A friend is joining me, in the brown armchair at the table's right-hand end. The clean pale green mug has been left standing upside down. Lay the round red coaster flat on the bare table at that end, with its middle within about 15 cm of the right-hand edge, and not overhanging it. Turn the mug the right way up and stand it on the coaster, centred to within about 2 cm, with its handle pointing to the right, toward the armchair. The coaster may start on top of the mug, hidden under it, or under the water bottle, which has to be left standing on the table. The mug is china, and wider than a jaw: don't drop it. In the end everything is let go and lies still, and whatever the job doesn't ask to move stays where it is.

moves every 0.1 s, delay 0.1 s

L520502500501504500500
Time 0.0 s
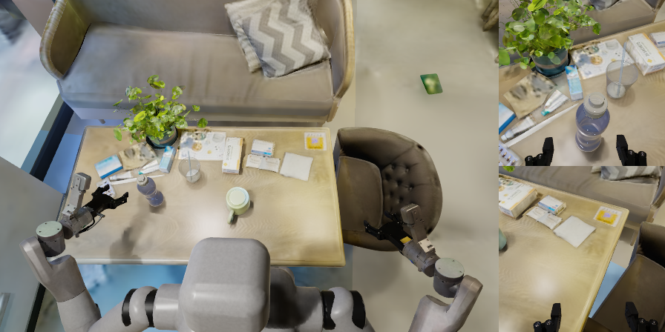C565 R596742320466558574591501542070e589735205 L383748346531558575593499463070e385751233

L540504500502508499500
L557506501503512499490
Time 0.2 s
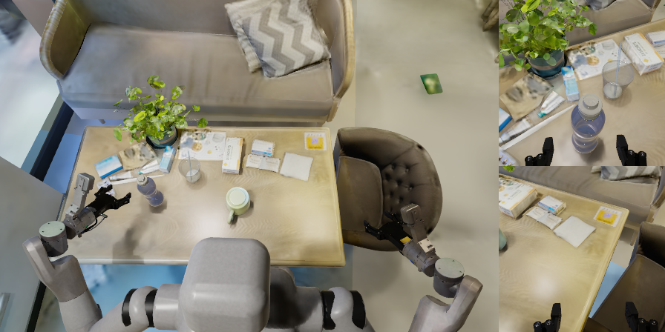C565 R596742320466558574591501542070e589735205 L391749346535557574591499458070e386752233

L563507503503513499490e503500493
L566510505501512500491e498497498
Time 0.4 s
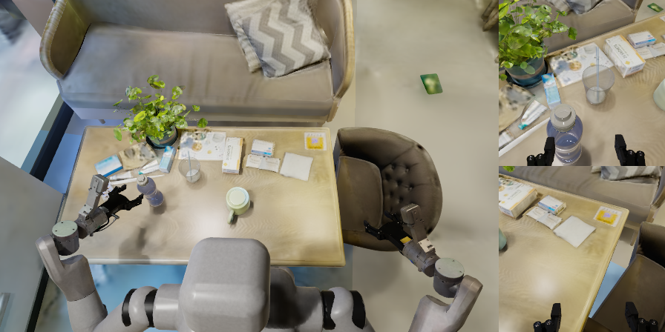C565 R596742320466558574591501542070e589735205 L404749347542554573587499450062e387753232

L564516505498511502495
L565517509497511502500
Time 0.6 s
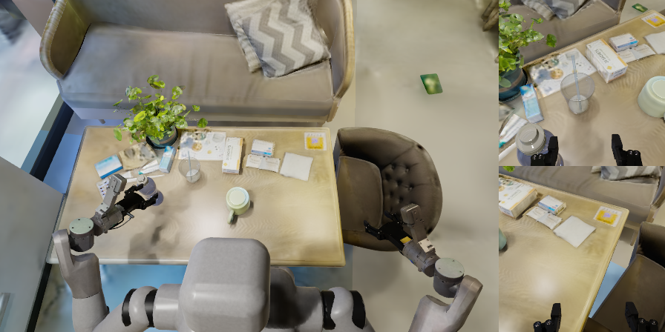C565 R596742320466558574591501542070e589735205 L416753347546556569583500444058e387753234

L563518513497509503500
L561520515496508504500
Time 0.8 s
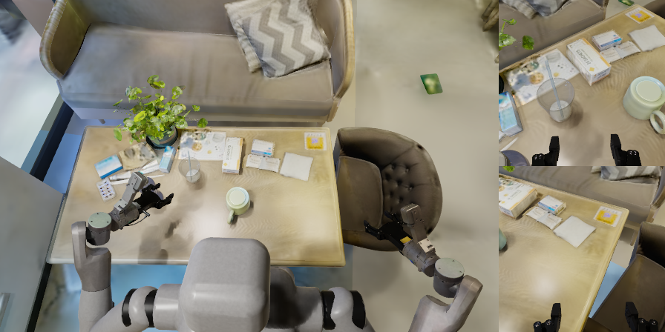C565 R596742320466558574591501542070e589735205 L428758350549559564580500440057e387754239

L562520516495508504500e497505545
L561521517495507505500e499503551
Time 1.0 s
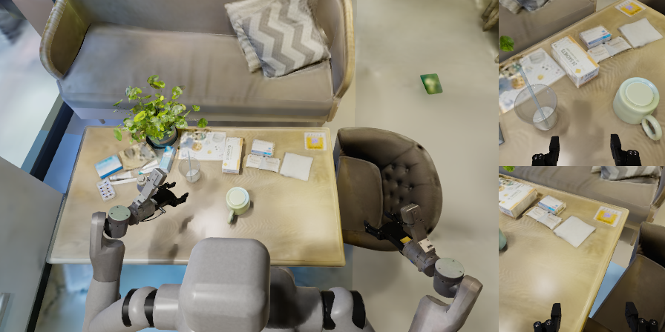C565 R596742320466558574591501542070e589735205 L441762353550563560577500436057e387756248

L560522516494507505500
L558527504489503508500
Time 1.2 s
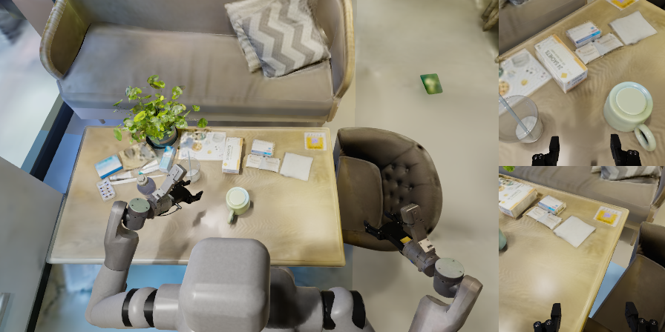C565 R596742320466558574591501542070e589735205 L454767356551566555574498433057e385754258

L550535494485499514500
L544545475477493520494e501468581
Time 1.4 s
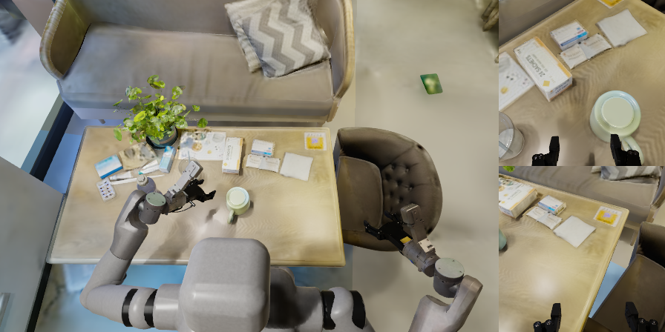C565 R596742320466558574591501542070e589735205 L462770356550570551574497432057e382750267

L540555458470489526494e518469591
L534561446466487530493e524457600
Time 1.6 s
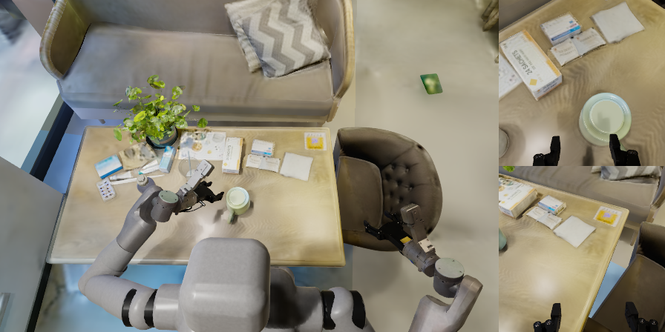C565 R596742320466558574591501542070e589735205 L468773355546575548576494436052e383747275

L529566434462486535500e529428615
L511559440467489535500e525432597
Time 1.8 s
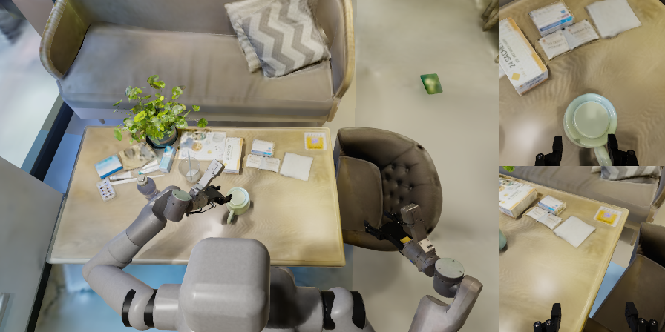C565 R596742320466558574591501542070e589735205 L479777350545580540578487439049e385743286

L485549452475491535500e519441572
L471533471485494529500e512457544
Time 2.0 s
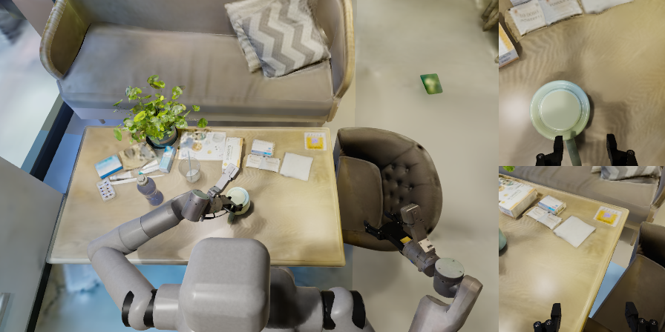C565 R596742320466558574591501542070e589735205 L480787340527593526583491446049e389735297

L480511494497498515500e505478519
L495500503501500503500
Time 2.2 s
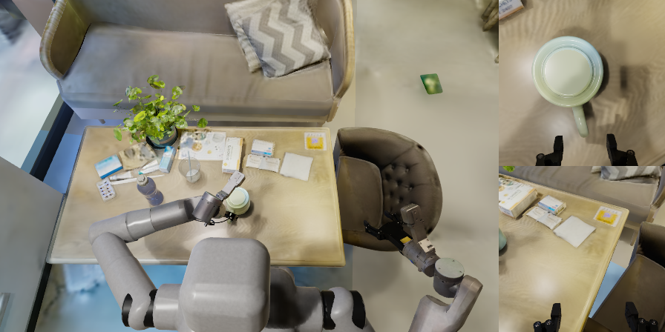C565 R596742320466558574591501542070e589735205 L475789338515596523585500447049e390730303

hold
hold
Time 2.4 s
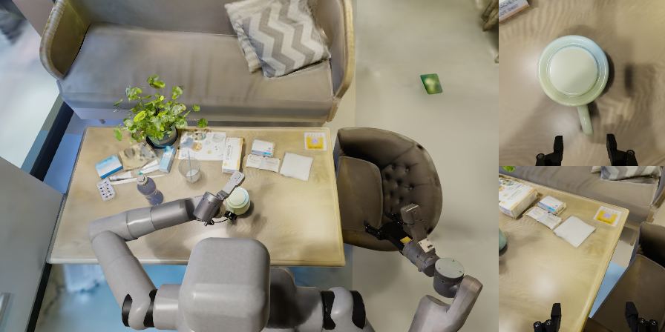C565 R596742320466558574591501542070e589735205 L475789338515596523585500447049e390729303

hold
L502517506497493502500
L504533510494485503500
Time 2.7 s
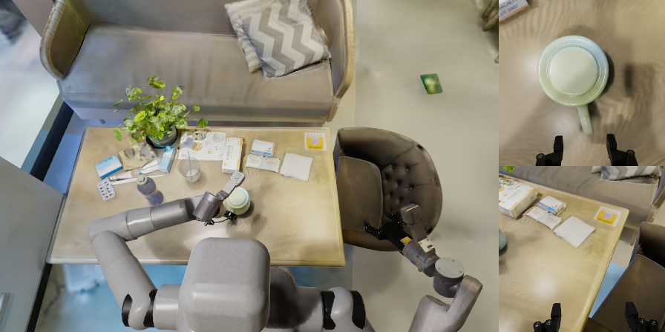C565 R596742320466558574591501542070e589735205 L475790339514596523586500449049e391730304

L506539509494487503500
L505536509495491502500
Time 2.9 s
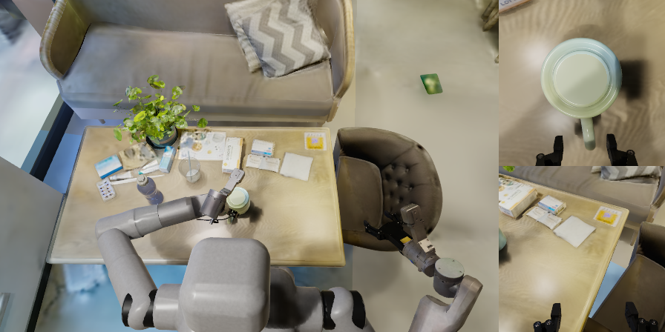C565 R596742320466558574591501542070e589735205 L476799343508598521592501460049e396733306

L505530508496495501500e512496511
L504525507e509491511
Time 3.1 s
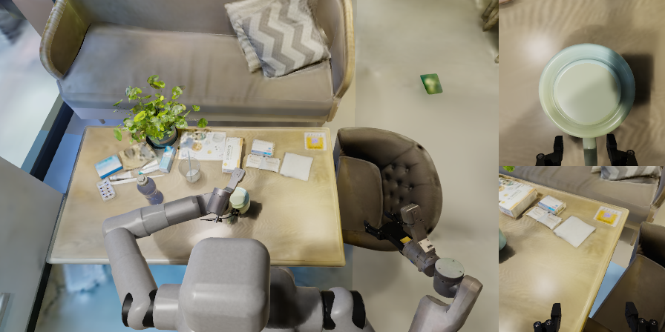C565 R596742320466558574591501542070e589735205 L478804343508598518593499463049e398734307

L500511507501500501460
L500503502500499500460
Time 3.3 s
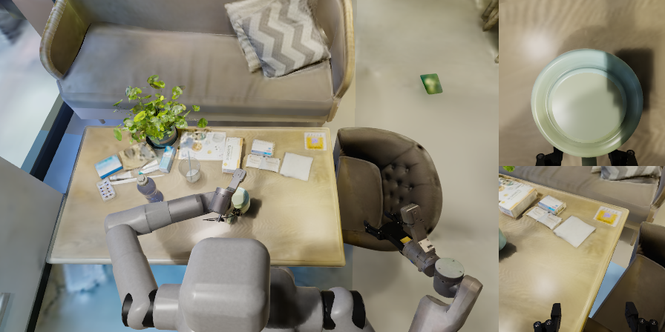C565 R596742320466558574591501542070e589735205 L478809345507598517593500464036e400732309

L500500501500499500464
L500500501500500500483
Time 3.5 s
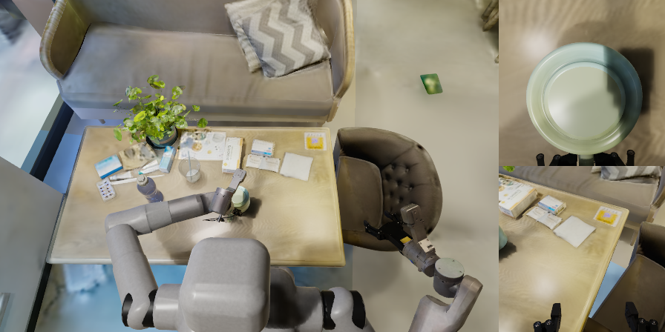C565 R596742320466558574591501542070e589735205 L478809345507598517593500464016e400732309

L500500501501500500485
L500500501501500500485
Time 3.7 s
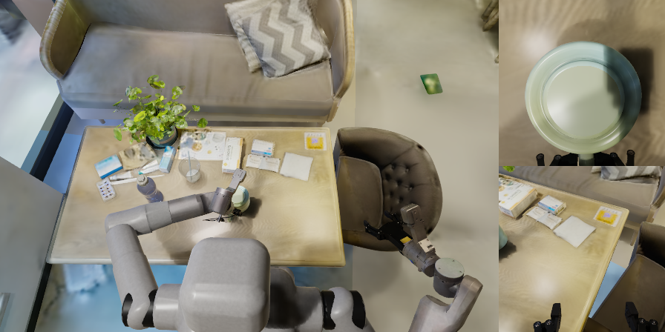C565 R596742320466558574591501542070e589735205 L478809345507598518593500464016e400732309

L500500500500500500485
hold
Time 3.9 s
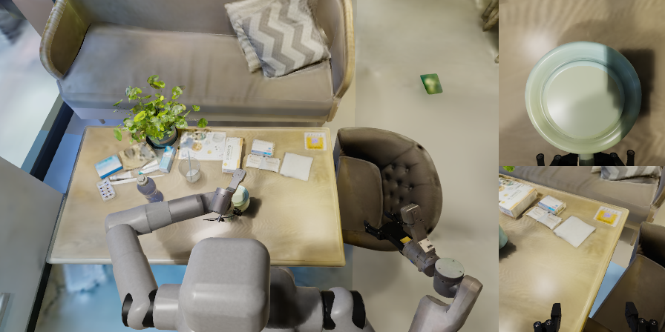C565 R596742320466558574591501542070e589735205 L478809345507598518593500464016e400732309

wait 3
L499490499500501500490
L498480500501502500490
L488467502507507496490
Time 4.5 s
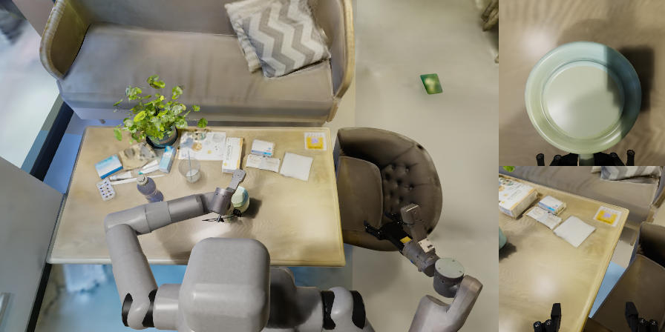C565 R596742320466558574591501542070e589735205 L477806344507598517593500463016e398730309

L477461502512510493490e455470478
L456467499519511488490e432471443
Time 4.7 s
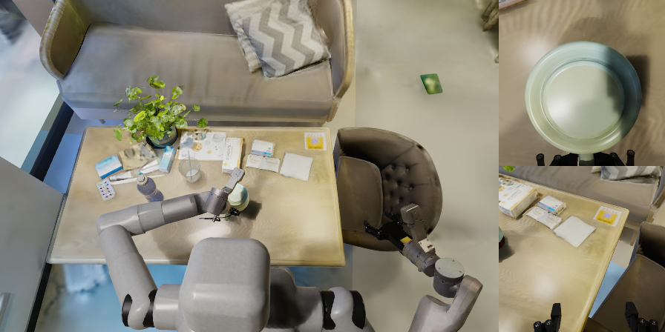C565 R596742320466558574591501542070e589735205 L474798344514596524590498456016e389726304

L441474497524512484490
L429481489523510484490
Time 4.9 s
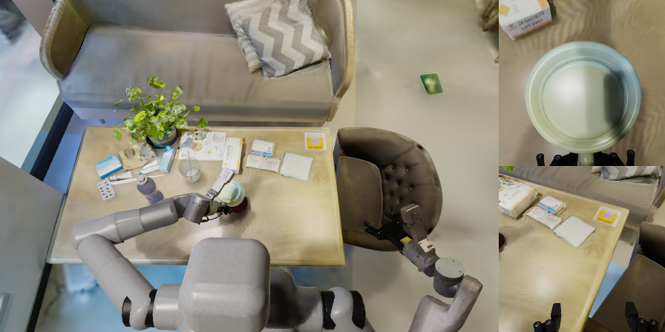C565 R596742320466558574591501542070e589735205 L464792346529588539585496447016e376720289

L428481486524511483490e456445385
L424479485525513483490e476439395
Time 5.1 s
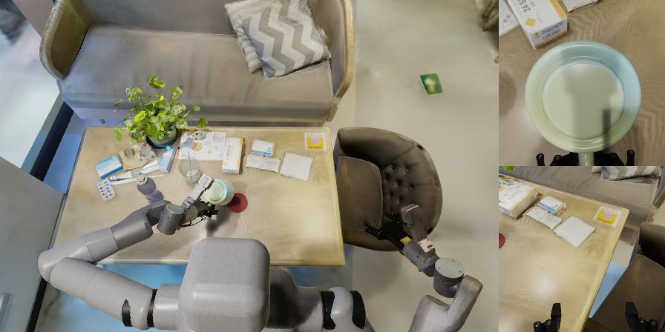C565 R596742320466558574591501542070e589735205 L453788346542576550581494441016e366711270

L420480482526514483490e492443418
L423484483524512485490e501459449
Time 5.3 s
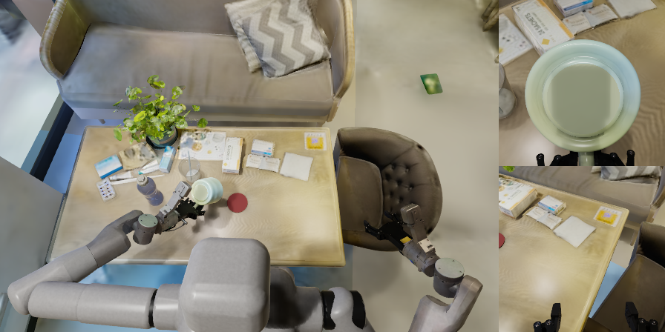C565 R596742320466558574591501542070e589735205 L442783345556559557574495433016e363702256

L428488484522511487490e502477477
L454496489512506493490
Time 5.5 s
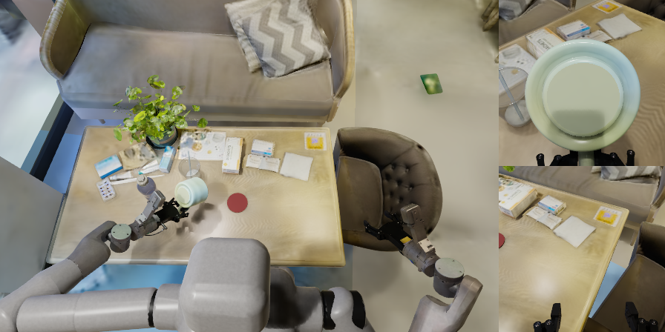C565 R596742320466558574591501542070e589735205 L429778342568542560567498426016e363697249

L479505495
hold
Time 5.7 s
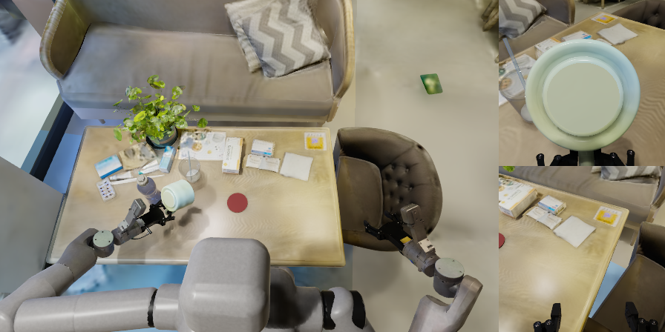C565 R596742320466558574591501542070e589735205 L423780341568541561567500426016e363696248

hold
hold
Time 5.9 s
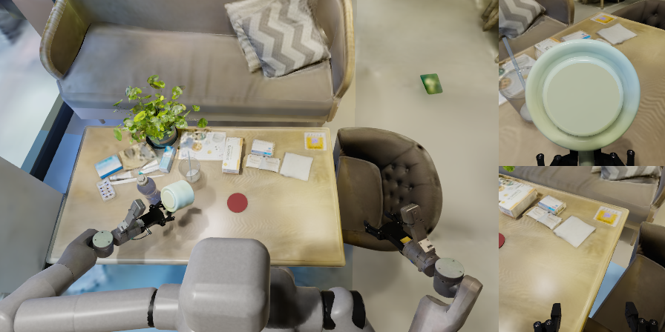C565 R596742320466558574591501542070e589735205 L423780341568541561567500426016e363696248

hold
hold
hold
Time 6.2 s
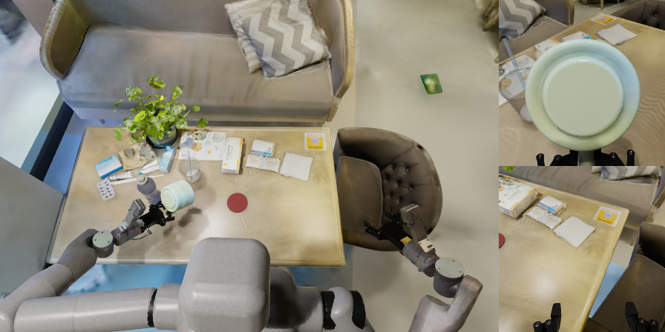C565 R596742320466558574591501542070e589735205 L424780341568541561567500426016e363696248

R483506511500496500500
R466511522500492500500
R451514530500489500500
